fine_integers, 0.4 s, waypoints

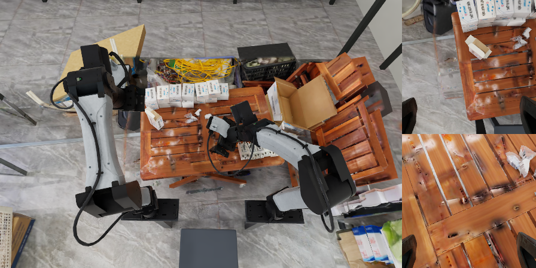R 255 -12 89, 19 61 -77, 96 -26 3, 97. L 271 278 304, 44 0 -90, 0 -100 -1, 98. Camera -136 36 883, 46 1 -89, 2 -100 0
25499,-1167,8865,-20858,-16130,-7767,9741,27112,27763,30359,-30541,69,-7105,9820

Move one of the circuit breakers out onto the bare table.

24565,-11406,9492,-18707,-21077,-4201,9820,27116,27758,30379,-30539,68,-7120,9820
